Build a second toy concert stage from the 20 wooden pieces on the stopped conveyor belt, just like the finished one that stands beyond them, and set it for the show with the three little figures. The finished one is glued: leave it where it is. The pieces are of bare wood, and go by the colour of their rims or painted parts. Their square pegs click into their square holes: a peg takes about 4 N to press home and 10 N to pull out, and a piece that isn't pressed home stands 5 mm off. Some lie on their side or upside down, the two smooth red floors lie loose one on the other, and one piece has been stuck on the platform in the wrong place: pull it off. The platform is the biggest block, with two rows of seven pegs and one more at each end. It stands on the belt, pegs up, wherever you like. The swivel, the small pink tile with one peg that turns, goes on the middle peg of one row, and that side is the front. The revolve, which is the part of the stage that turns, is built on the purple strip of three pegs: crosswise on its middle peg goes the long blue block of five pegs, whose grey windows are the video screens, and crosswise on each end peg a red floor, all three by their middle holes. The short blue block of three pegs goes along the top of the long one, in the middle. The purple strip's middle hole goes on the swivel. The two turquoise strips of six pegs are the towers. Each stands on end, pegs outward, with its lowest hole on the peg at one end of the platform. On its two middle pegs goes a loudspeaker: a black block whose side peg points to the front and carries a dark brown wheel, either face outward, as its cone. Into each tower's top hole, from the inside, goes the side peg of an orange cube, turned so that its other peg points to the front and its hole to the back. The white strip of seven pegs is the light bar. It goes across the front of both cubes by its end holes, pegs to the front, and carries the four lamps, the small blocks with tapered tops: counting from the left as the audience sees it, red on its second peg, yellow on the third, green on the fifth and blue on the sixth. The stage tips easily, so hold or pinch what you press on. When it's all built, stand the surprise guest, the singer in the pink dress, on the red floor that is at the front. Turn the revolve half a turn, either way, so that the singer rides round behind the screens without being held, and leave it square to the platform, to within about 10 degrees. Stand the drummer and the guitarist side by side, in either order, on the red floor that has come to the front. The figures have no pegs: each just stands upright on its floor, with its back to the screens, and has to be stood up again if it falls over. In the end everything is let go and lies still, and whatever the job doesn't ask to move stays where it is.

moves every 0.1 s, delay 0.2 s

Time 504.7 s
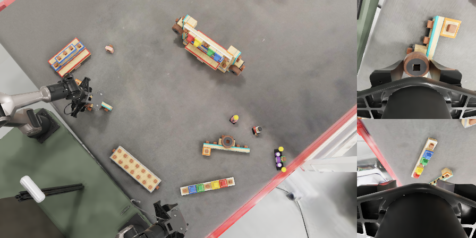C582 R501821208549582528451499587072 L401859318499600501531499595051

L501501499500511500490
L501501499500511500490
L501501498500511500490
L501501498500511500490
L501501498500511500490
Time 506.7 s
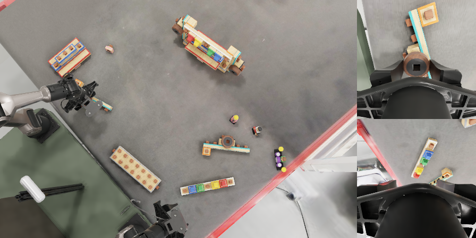C582 R501821208549582528451499587072 L402859318500600502571499570051

L499502497
L499501497
L499501498
L500500498499494500490
L501499499500488500490
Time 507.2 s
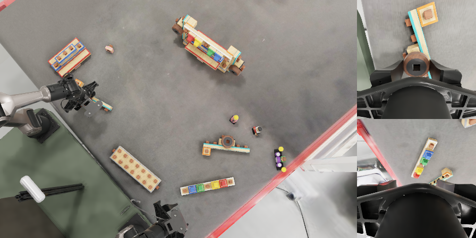C582 R501821208549582528451499587072 L402859318500600502572499569051

L502498500500483500490
L502497500500481500490
L502496501500481499490
L503496501500480499490
L501492501500486499490
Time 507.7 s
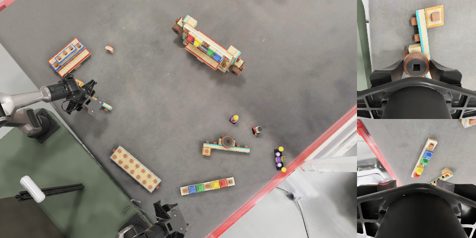C582 R501821208549582528451499587072 L402859318500600502557499582051

L500488500500492500490
L499489500
L499492500
L500495500
L501496501
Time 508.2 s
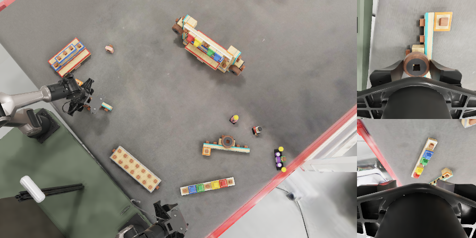C582 R501821208549582528451499587072 L401858318498600501548501588051

L501496501
L501496501
L501496501
L501496501
L501496501
L501497500
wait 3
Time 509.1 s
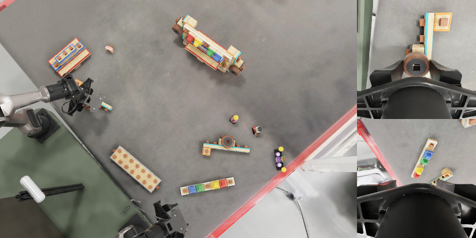C582 R501821208549582528451499587072 L401858318499600501547499588051

hold
L499501500
L499502499
L499503499
L500504499
L501505501
L502505502
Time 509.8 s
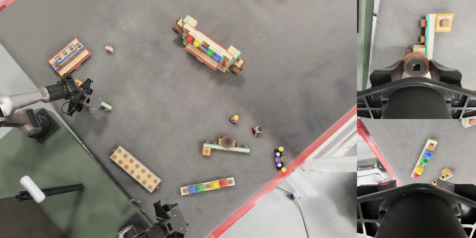C582 R501821208549582528451499587072 L401858317499600501547500588051

L503505503
L504506503
L504505503
L505504504
L506504504
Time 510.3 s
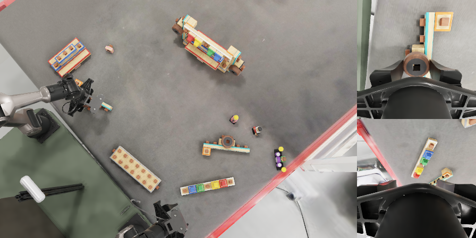C582 R501821208549582528451499587072 L401859318499600502547499588051

L507504504500500500490
L507504504
L507504505
L506505504
L505507503
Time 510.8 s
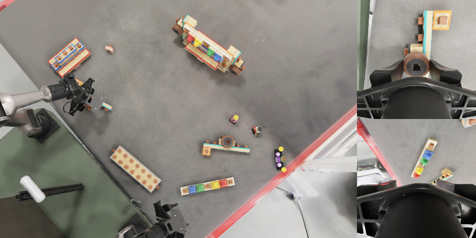C582 R501821208549582528451499587072 L402859318499600501547499588051

L505506503
L505506504
L505506504
L505506503
L505506503
L505506503
L505506504
L505506504
L503505501500499499490
L502504499500498499490
L500503497500497500490
L498502496500496500490
L498501495500497500490
L498502496500495500490
